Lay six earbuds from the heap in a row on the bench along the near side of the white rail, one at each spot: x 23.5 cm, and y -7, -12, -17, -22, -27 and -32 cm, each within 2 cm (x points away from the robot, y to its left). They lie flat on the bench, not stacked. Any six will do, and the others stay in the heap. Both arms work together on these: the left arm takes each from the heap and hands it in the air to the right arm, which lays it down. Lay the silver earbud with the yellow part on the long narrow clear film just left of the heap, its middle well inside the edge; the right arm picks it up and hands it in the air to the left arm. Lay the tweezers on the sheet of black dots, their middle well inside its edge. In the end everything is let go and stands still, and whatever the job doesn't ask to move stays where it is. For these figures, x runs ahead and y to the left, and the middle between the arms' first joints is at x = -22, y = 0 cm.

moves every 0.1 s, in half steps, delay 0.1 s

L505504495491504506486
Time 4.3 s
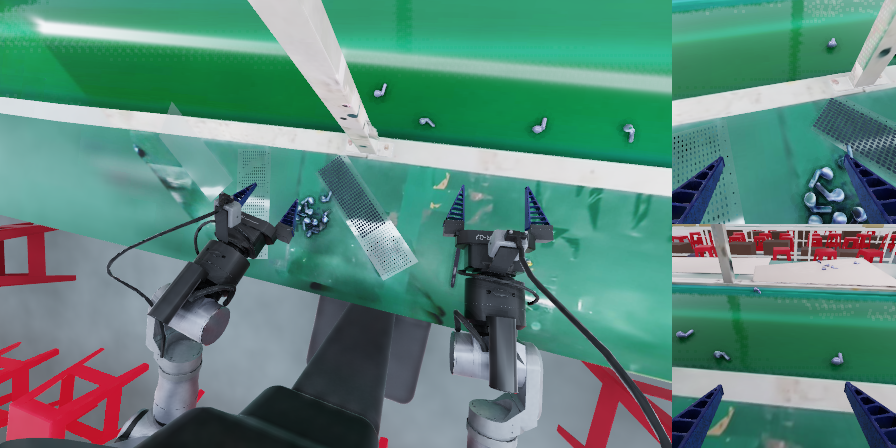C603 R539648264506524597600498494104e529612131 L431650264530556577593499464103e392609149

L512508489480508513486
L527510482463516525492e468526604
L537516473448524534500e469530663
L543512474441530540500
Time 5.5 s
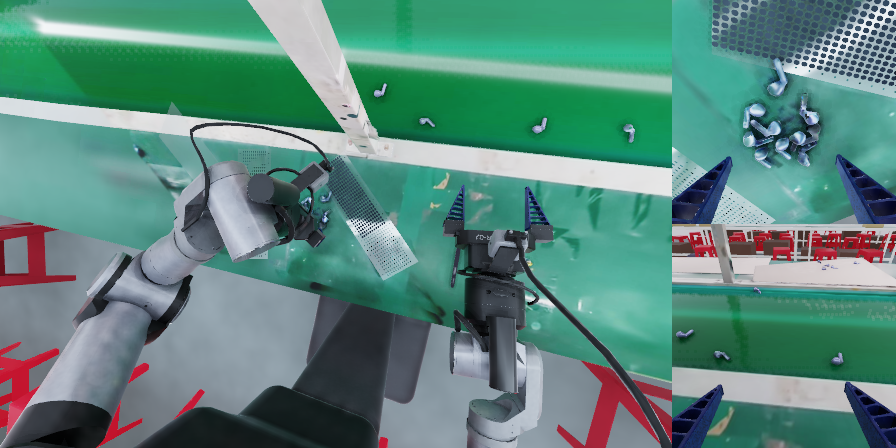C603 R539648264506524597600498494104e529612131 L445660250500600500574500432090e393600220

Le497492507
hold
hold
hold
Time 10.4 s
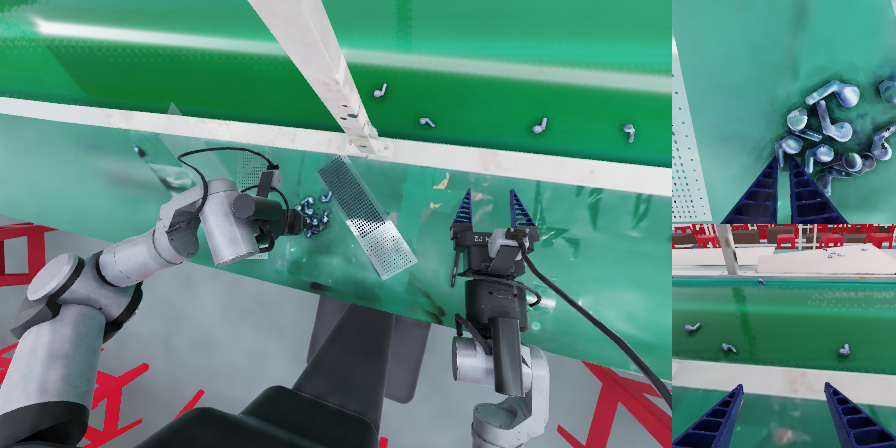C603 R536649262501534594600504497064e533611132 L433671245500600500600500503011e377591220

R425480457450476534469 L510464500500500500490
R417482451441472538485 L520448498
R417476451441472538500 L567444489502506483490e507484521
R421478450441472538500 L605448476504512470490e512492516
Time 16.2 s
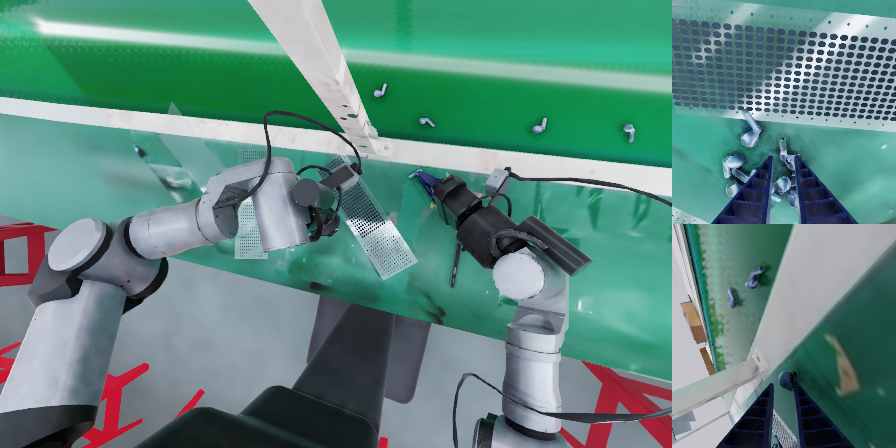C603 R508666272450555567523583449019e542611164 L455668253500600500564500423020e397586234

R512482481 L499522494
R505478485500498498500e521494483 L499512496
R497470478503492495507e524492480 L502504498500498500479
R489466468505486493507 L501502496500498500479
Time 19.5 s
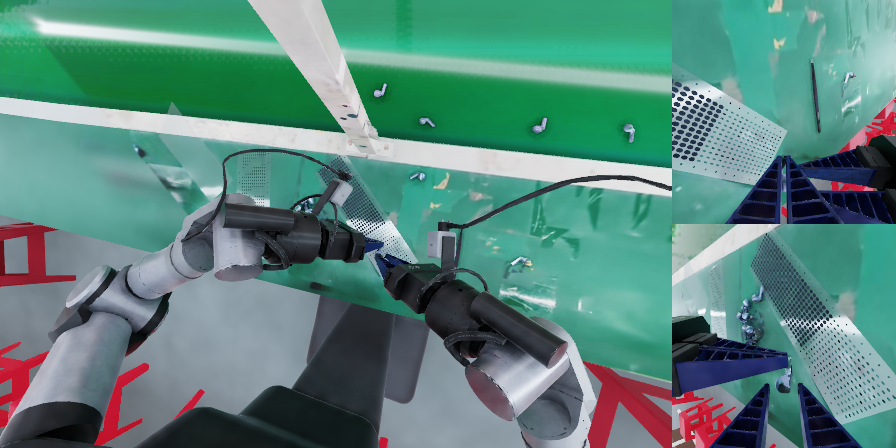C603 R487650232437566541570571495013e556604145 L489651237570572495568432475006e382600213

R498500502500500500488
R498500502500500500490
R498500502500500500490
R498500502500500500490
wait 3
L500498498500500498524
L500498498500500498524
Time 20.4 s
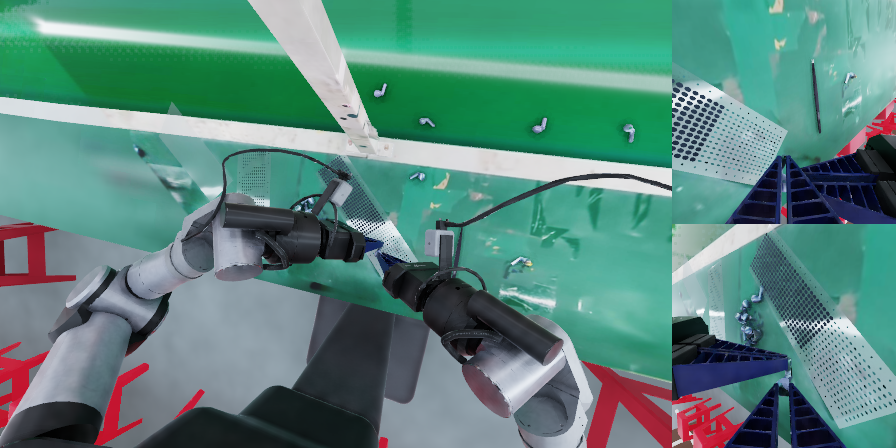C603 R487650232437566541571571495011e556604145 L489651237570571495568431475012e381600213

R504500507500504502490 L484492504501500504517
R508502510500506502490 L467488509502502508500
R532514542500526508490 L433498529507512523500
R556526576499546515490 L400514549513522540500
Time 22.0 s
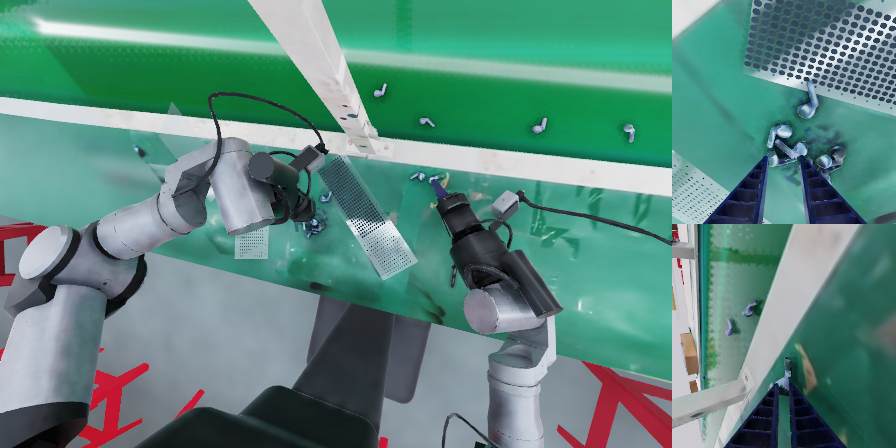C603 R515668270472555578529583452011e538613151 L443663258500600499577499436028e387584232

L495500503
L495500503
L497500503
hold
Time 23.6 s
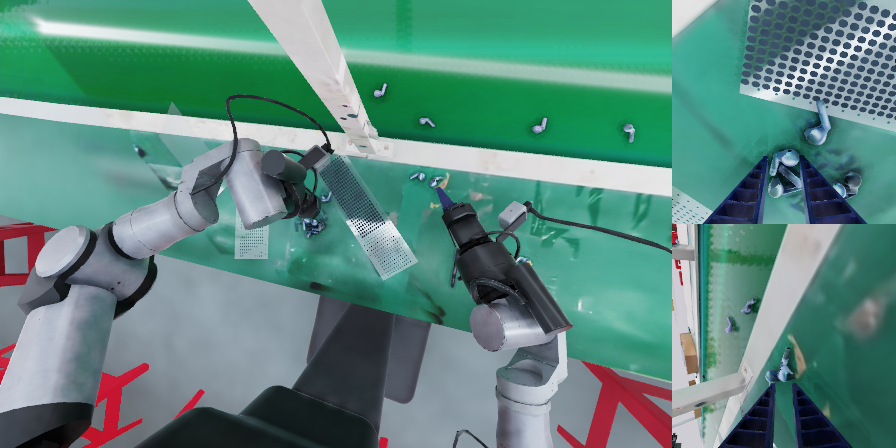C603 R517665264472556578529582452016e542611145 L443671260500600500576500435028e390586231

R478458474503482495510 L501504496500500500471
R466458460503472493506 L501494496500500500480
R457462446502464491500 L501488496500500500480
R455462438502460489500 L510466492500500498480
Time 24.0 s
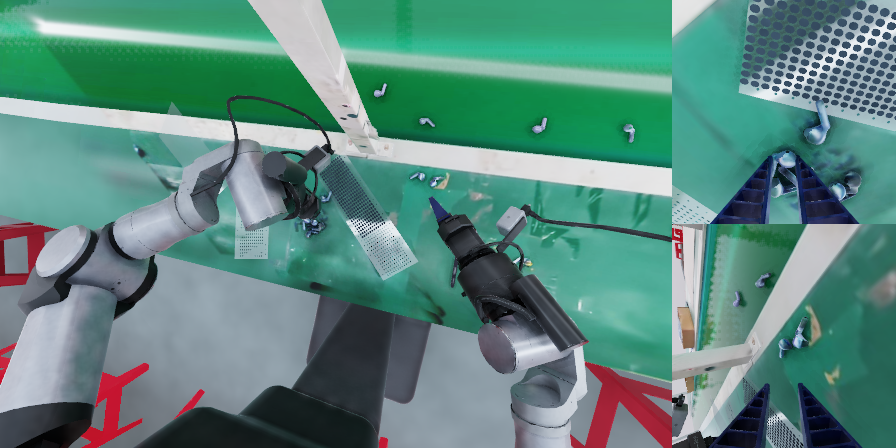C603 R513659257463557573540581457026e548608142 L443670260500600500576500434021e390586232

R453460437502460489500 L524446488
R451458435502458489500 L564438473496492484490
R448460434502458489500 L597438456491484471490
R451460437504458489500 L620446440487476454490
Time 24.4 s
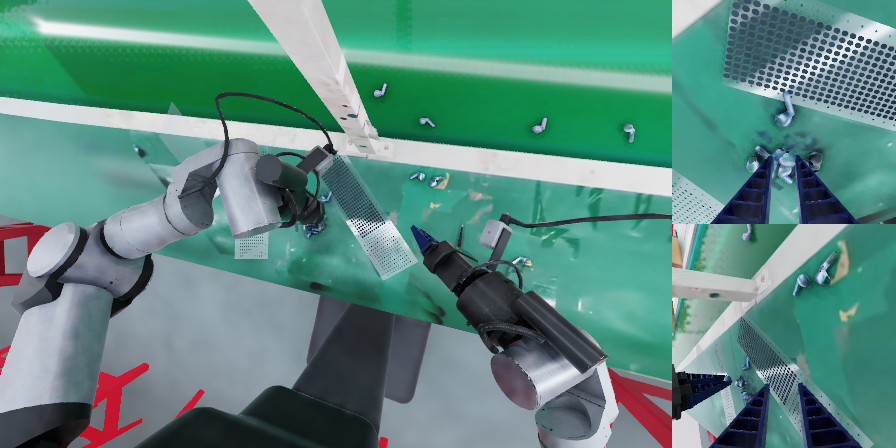C603 R504652243448561560558577472026e558601140 L451660255507600498578494438021e389585232

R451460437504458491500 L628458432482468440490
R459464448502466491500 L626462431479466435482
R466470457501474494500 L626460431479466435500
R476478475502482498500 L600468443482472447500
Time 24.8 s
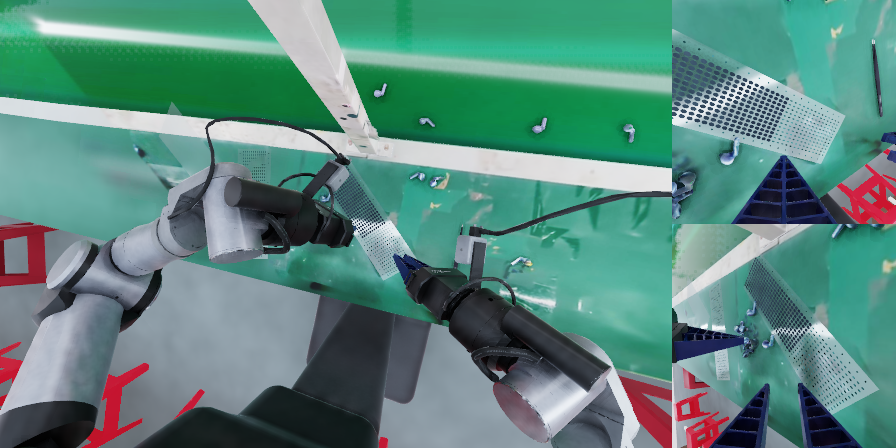C603 R495645230438565544569572491026e565596142 L481650241554584493577447464000e386593224

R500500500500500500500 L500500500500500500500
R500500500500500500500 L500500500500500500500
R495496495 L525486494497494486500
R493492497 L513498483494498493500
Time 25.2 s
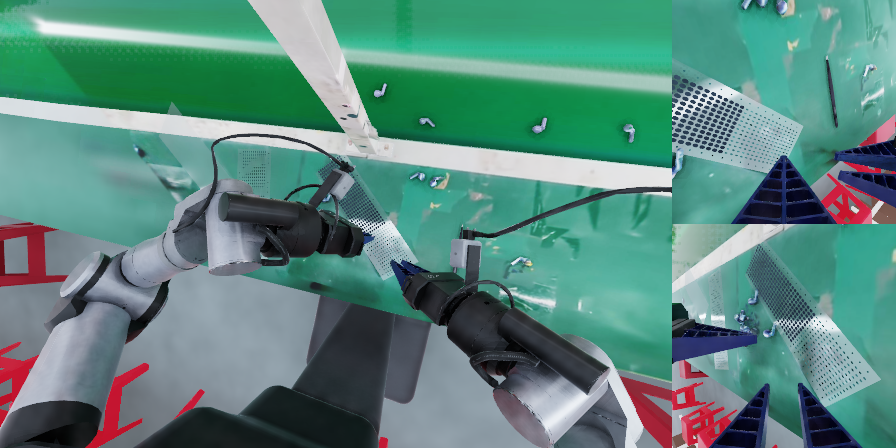C603 R496646229438566542570571492026e566595142 L486648238561579493573440468000e385597220

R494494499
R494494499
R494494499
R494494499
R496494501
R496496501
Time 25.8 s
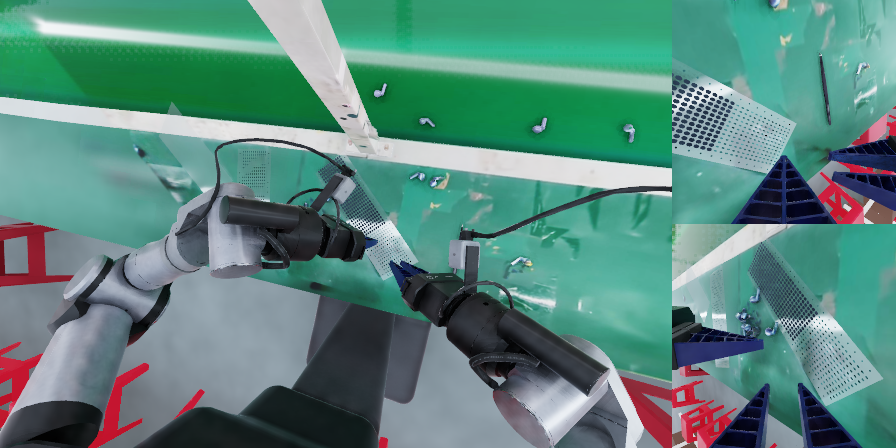C603 R495645229437566542570571493026e566595142 L486648238561579493573440468000e385598219

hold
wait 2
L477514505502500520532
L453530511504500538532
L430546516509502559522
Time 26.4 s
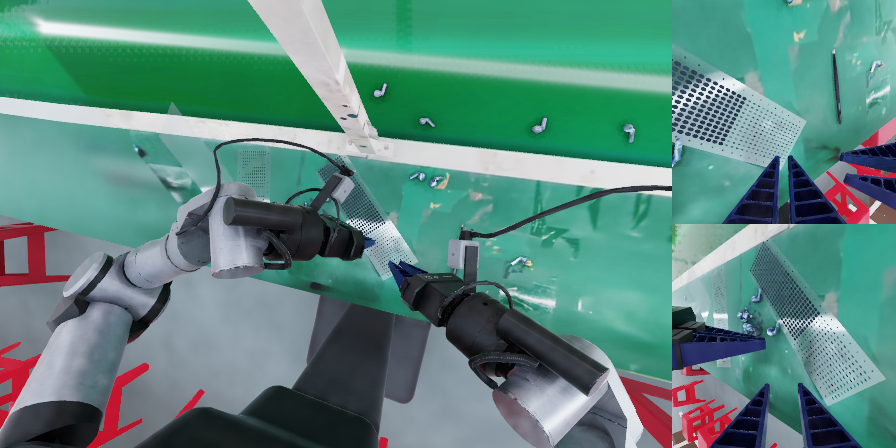C603 R495645229437566542570571493026e566595142 L483651238554584493579447468018e387597221

L408560519511502575505
L420548518509504568500
L434540517508502556500
L465522510505500530500
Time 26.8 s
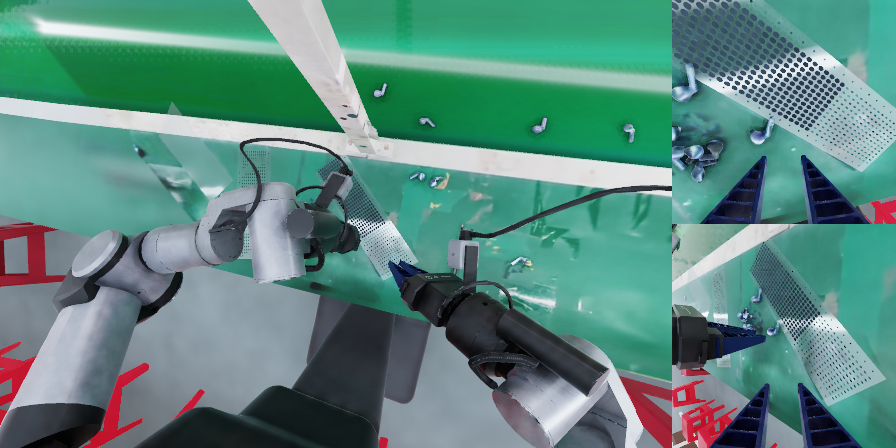C603 R495645229437566542570571493026e566595142 L466661242508600499593492465031e398592229

L491506504502500508500
hold
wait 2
L498506502500504500500
L496512501500506500500
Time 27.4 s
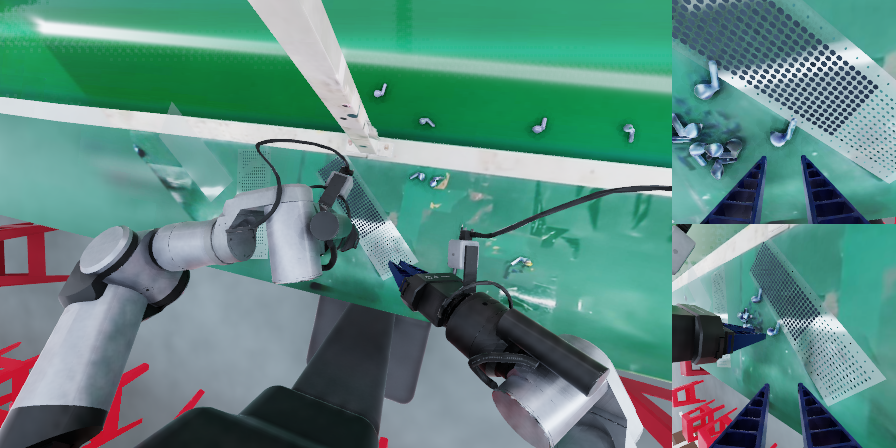C603 R495645229437566542570571493026e566595143 L463663242501600500593499464031e401592231

R500500502496496501500 L494522499500506502500
R501498504496494501500 L494530499500508502500e497492507
R504498507496494499500 L497532497e499492506
R501500506492492500500 L497528503
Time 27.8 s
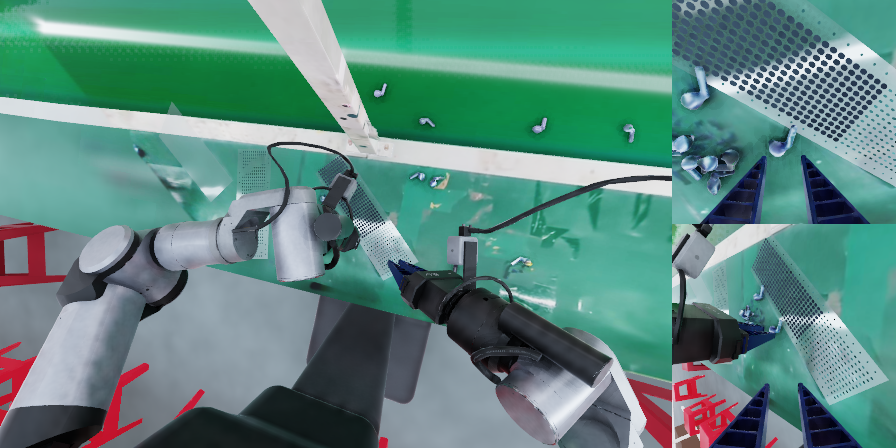C603 R494644229436566538570571494026e567595147 L463669242501600500592499460031e401591231

R502498508492490500500 L498518500
R504498509492490500500 L498510498
R502498508492490500500 L498506498500500500468
R502498508492490500500 L500504498500500500468
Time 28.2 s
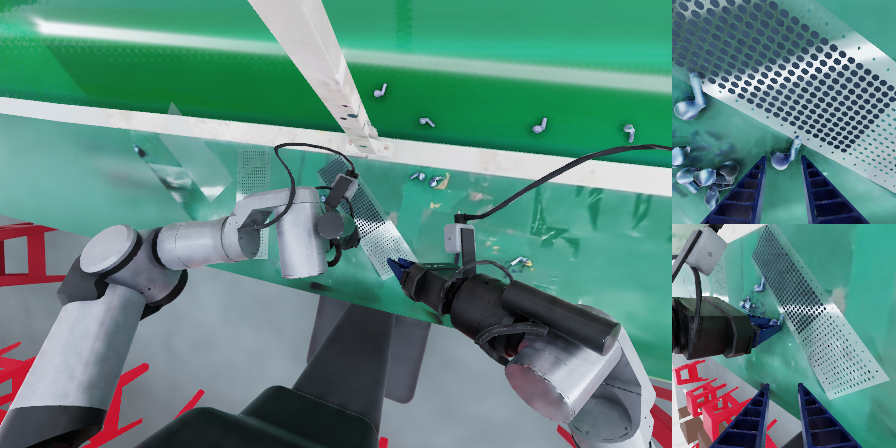C603 R494643230433568529570571494026e568595154 L463671243500600500592500460021e402591231

R500498508490490502500 L500496498500500500479
R502498510490490502500 L500488498500500500479
R502498510492490500500 L505466495500500500479e500478516
R500498510492490500500 L513446495e505468523
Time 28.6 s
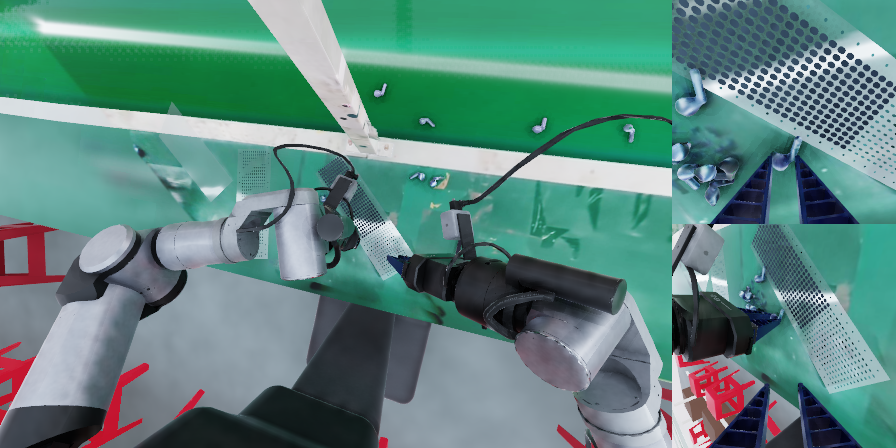C603 R494643232430569519570571495026e567594162 L463668242500600500592500460021e400590231

R500496508492490502500 L540440487498498480490
R502498508492492502500 L562444474495494458490
R502498508494494499500 L571456468492488438490
R501498506496496499500 L574466463487486425490
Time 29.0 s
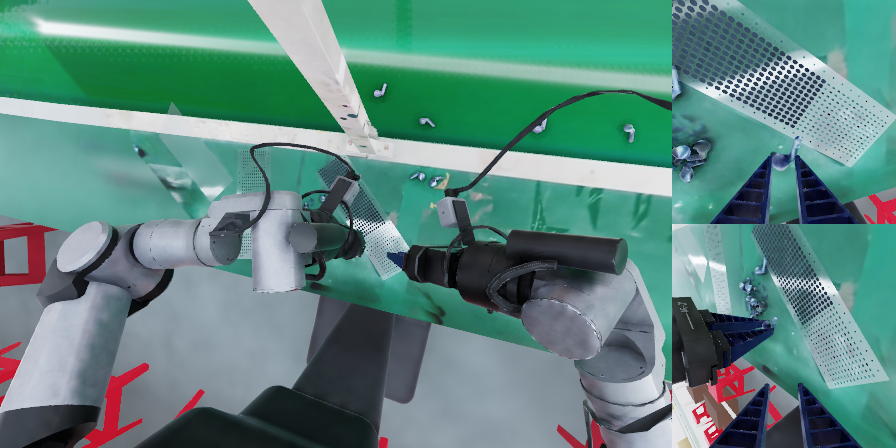C603 R494642233429570510570571496026e567593169 L475656238529596498589472465021e393590229

R501498504496496501500 L562474466488488427490
L555478469489488431490
L531488481491490459490
L507498494495494487490e486518466
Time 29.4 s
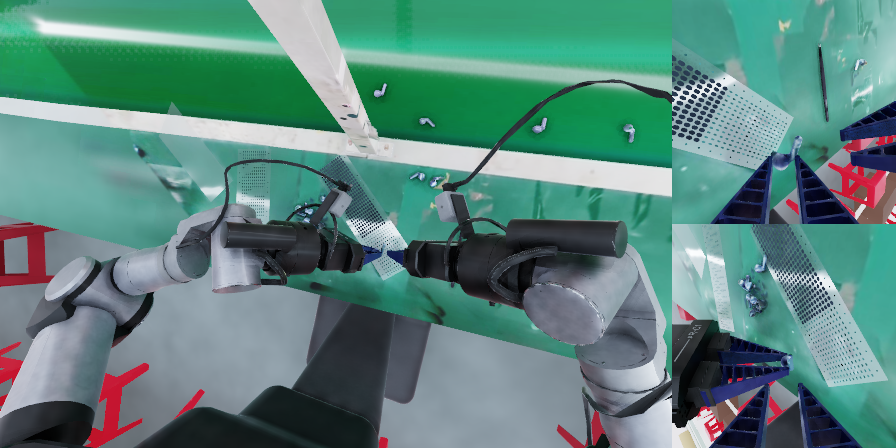C603 R494642234429570508570571496026e566593171 L486652232567574495571434473021e379595217

L504496501e498510484
hold
hold
hold
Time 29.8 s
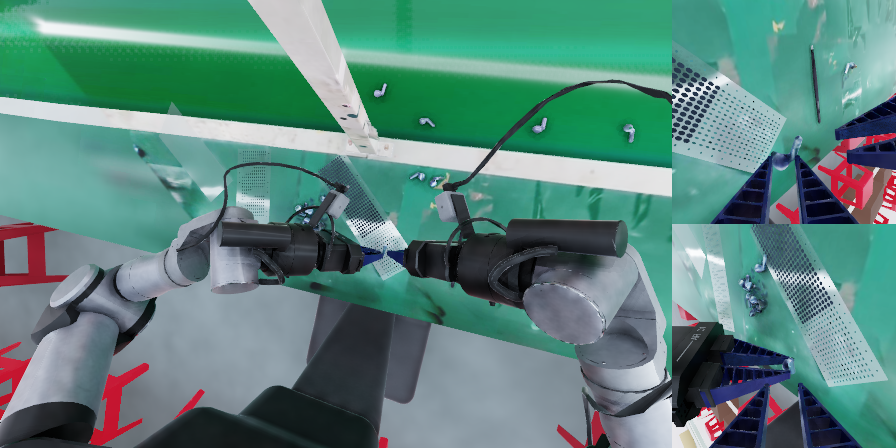C603 R494642234429570508570571496026e566593172 L487651232570571495568431475021e378597214

R496508501
R492514502
R487524505
R481528506500502498500
R479526505
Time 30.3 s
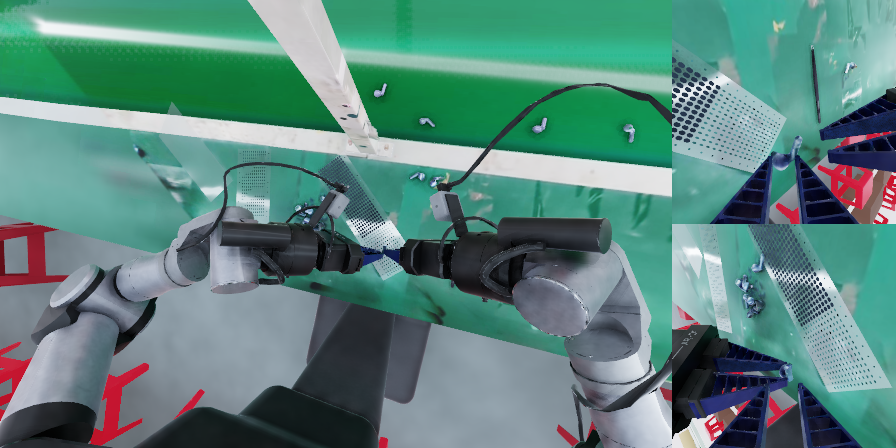C603 R492646234429570508570571496026e564594172 L487651232570571495568431475021e378598214

R479522505
R488514503500502500474
R496504501500500500474
R500502502500500500488
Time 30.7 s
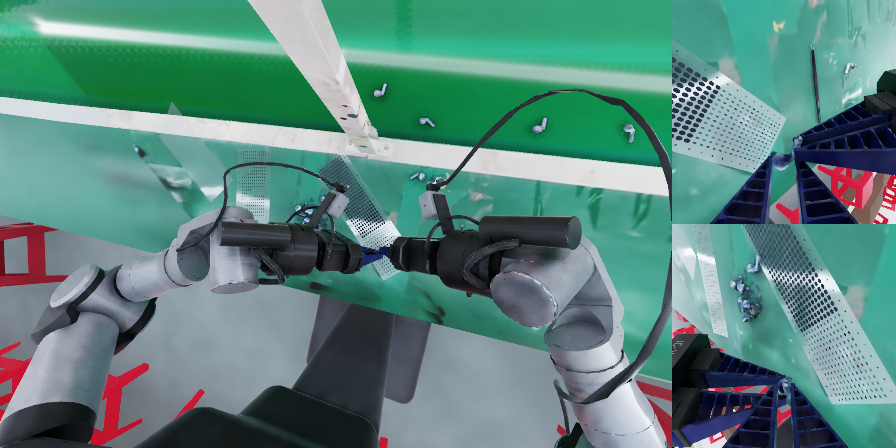C603 R489650234430571508571571495005e562596173 L487651232570571495568431475021e378598214

R496498501
R496498501
R496496501
R496496501
R496498501
R496498501
R496496501
R496496501
R496498501
R496496501
R496496501
R496496501
R496496501
R496496501
R496498501 L500500500500500498514
R496498501 L498500500500500500507
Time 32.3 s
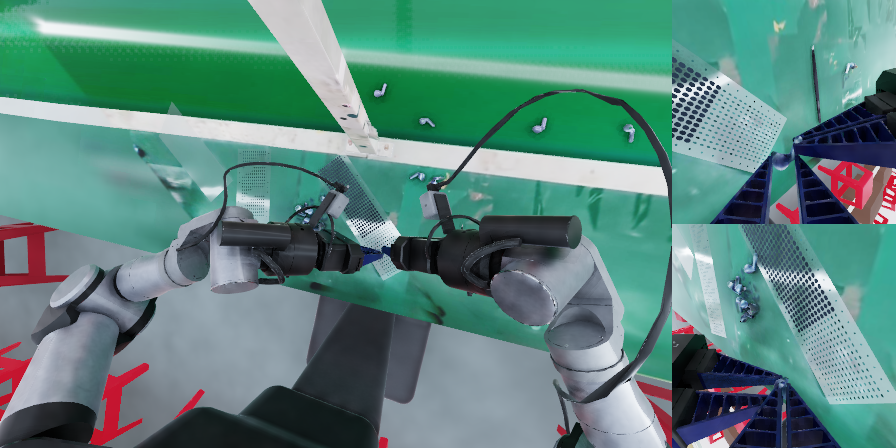C603 R489650234430571507571571495005e562596173 L487651232570571495568431475022e377597214

R501498504500504502496 L484492504498498502500
R510502508500506502496 L469484509499496506500
R542514530499526506496 L431496532497484525500
R571524552500544508496 L402512549495476542500
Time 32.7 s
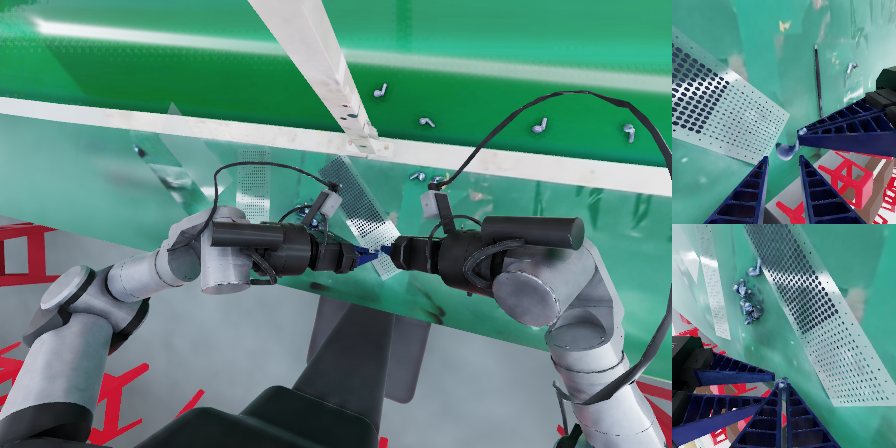C603 R490649237428568514567574490005e562597170 L479651233564577496575437481028e376594216

R601536567498560511496 L388526568494470555490
R615538581500572516496 L382538576492466563490
R625544582500576516496 L380542576492466565495
R623544581500576516496 L383542573492466563500e550492540
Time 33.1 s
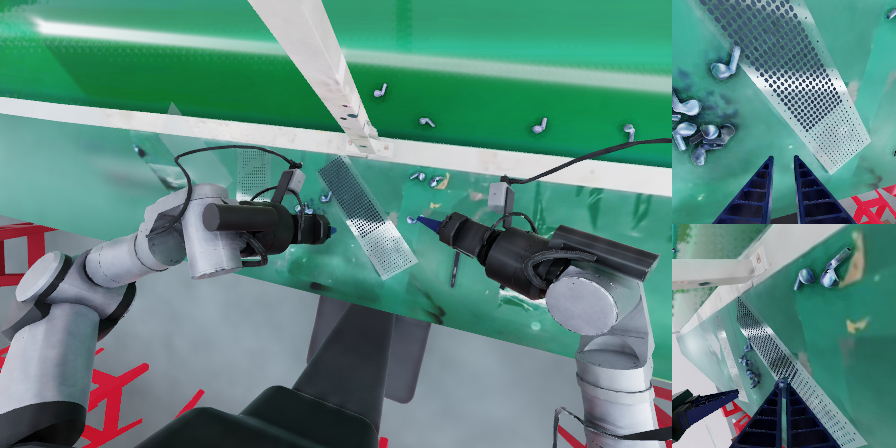C603 R509655252434561544550579465005e562600161 L458657245530595501595470501019e377589222

R606542570499566515496 L416530554496474546500e541496528
R591542557499554513496 L448518534496482528500
R557536534497532507496 L473508518499492513500
R529534512498516502496 L492500508
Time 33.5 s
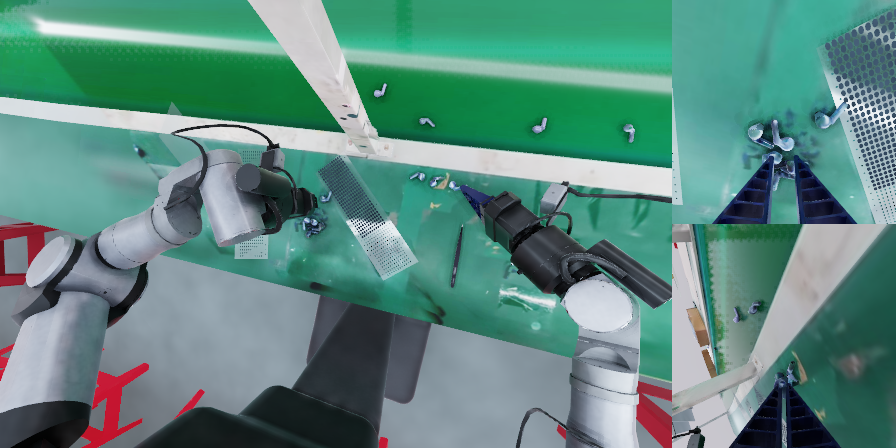C603 R530664266453555569521583448005e556604158 L442663255501600500598499518019e384588228

R512524506 L497498503
R506522501 L497498503
R506514501 L497500503e498484511
R506506499 Le497482513
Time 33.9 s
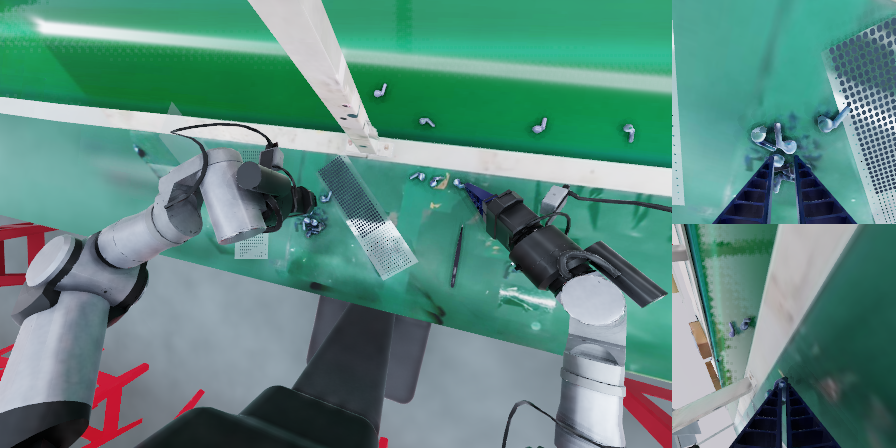C603 R531667267455555571519583448005e554606159 L442663255501600500598499518019e384587228

R504502499 L497498505
R504502499 L498498502
R504502499 L497498503
R504502499 L497498503
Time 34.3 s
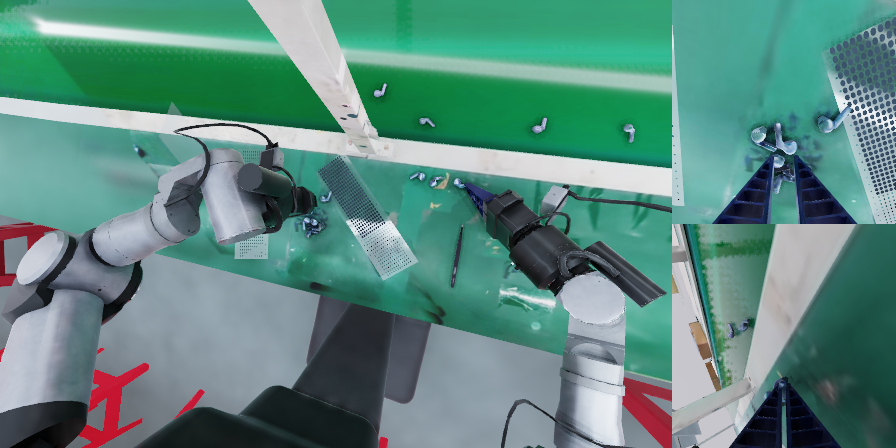C603 R531668267455555571519583448005e554606159 L442663255501600500598499518019e383585229

R504502499 L498498502
R504502499
R504502499
R504502499
R502502500
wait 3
R502502500500500500514 L497506505498496500500
R502502500500500500506 L497512507498494500500
R503496495 L500520508500494500500
R504490489 L500528508500494500500
R508484482 L498532502
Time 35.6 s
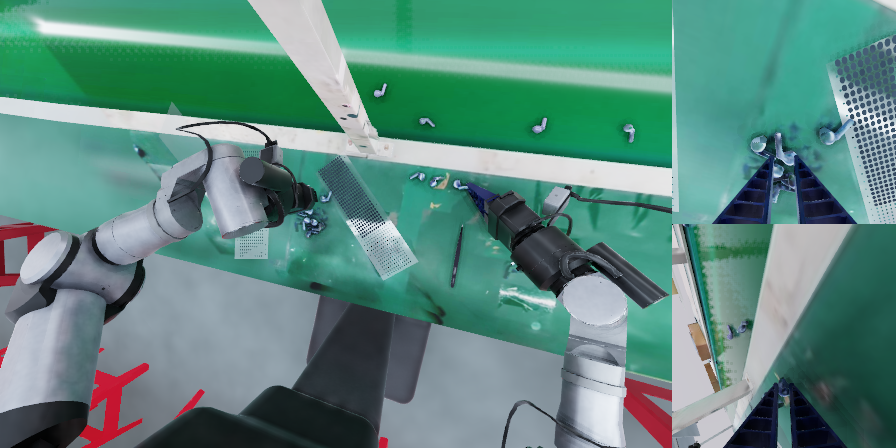C603 R532668266456555571520583448011e555605157 L442667257500600500597500523019e385586229

R510480479 L500532498
R506478482 L500522498
R499476486500496500500 L497512497
R481468480501488496515 L498504498500500500481
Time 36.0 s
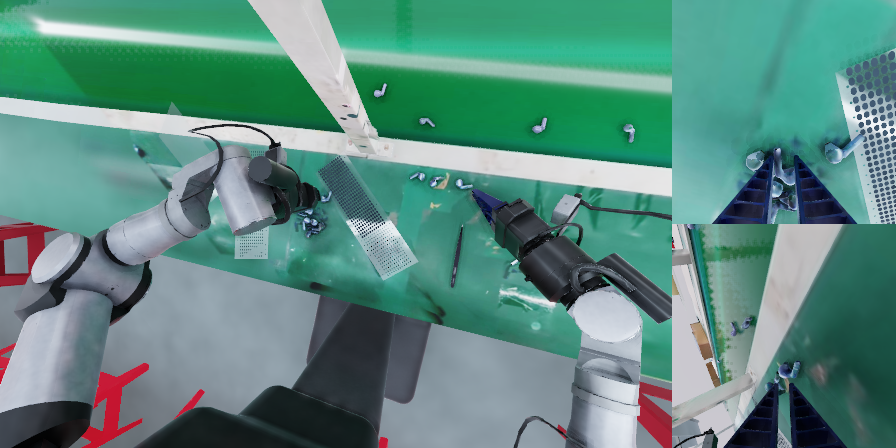C603 R534664262455555570520583448011e557604153 L442671257500600500597500524019e386588229

R467462473505484493515 L500504498500500500481
R443464455508474488508 L500496498500500500491
R430470442507466484500 L500488498500502500491
R420468436508462482500 L509466496502502500491
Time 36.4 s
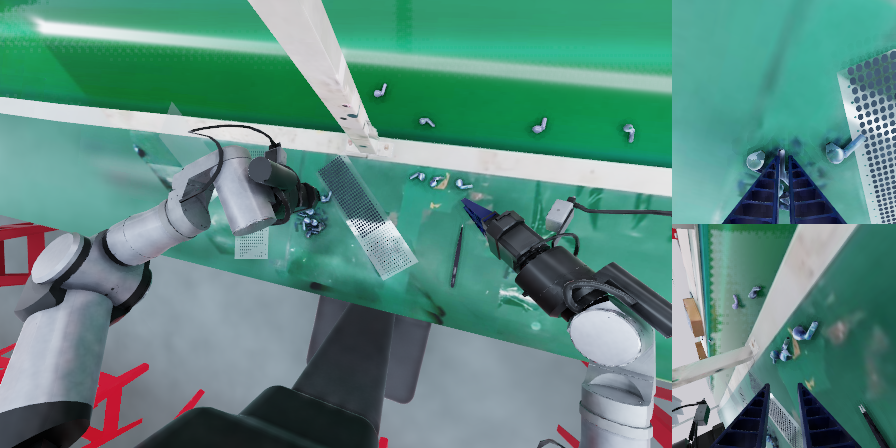C603 R524657254449557564536582456025e560601147 L441670256500600499597500523009e386587229

R417466433510462481500 L523448493
R417464431510460481500 L565442477504510483491
R417466431508460482500 L598446463505520468491
R420466434509462484500 L620460450509532449491
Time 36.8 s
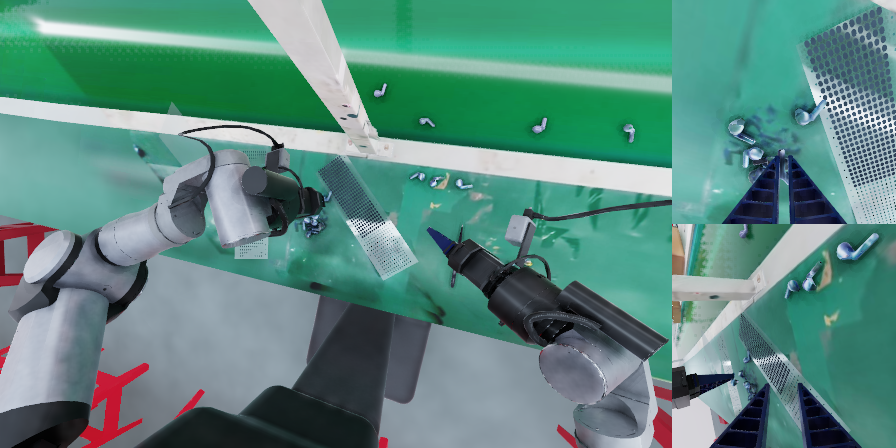C603 R510651242442560554555579472025e563598143 L450661253508600501598492519009e385587229

R420466434509464484500 L631470444512540436491
R437472447507470486500 L622476440512542434491
R449478456506476490500 L621474444511542432491
R472488476503486493500 L591482457507530447491e496542454
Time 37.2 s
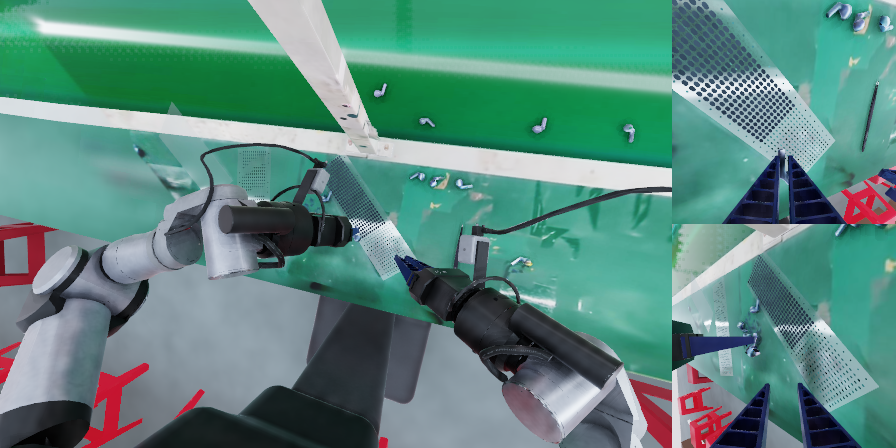C603 R496645230437565543569572492025e565596142 L481653240558581499580443483009e380593222

R483492487502492498500 L559490472504518464491e504534464
R493496495 L528496488502508481491
R497498497 L506500499
hold
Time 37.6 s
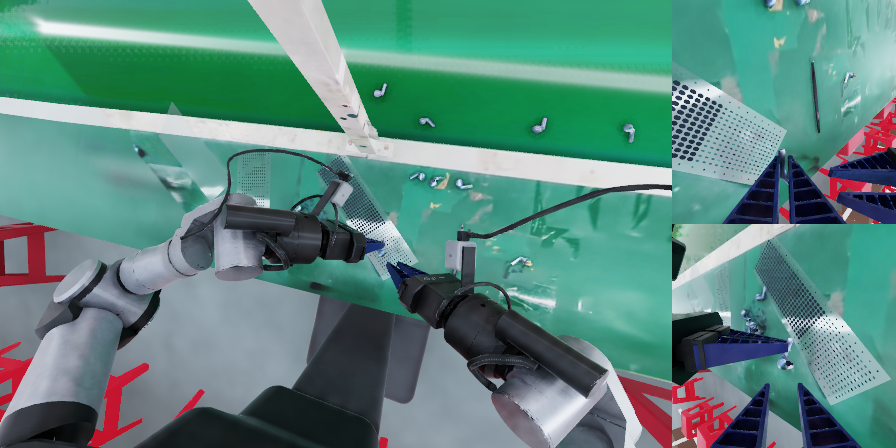C603 R494644228437565542570571495025e565596142 L489651236570571495568431475009e380597216

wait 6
R495506503
R489512507
R480522513
R475528516
